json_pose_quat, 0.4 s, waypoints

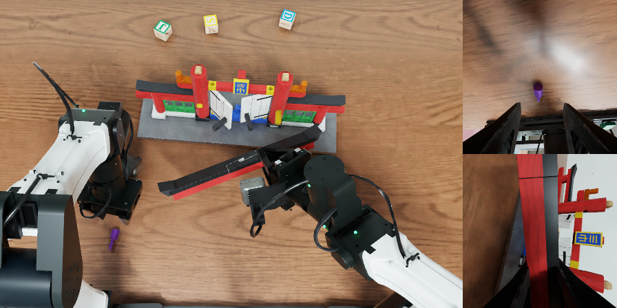R 290 -34 141, 68 56 -48, 46 19 87, 24. L 195 249 58, -36 6 -93, -22 -98 2, 49. Camera 31 37 885, 33 -1 -94, 1 -100 1
{"right": {"position": [0.290, -0.034, 0.141], "rotation": [0.181, 0.426, 0.748, 0.475], "gripper": 0.024}, "left": {"position": [0.195, 0.249, 0.058], "rotation": [0.009, -0.976, 0.111, 0.186], "gripper": 0.049}}

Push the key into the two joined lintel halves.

{"right": {"position": [0.289, -0.033, 0.141], "rotation": [0.183, 0.426, 0.747, 0.477], "gripper": 0.011}, "left": {"position": [0.194, 0.253, 0.057], "rotation": [0.020, -0.975, 0.112, 0.191]}}
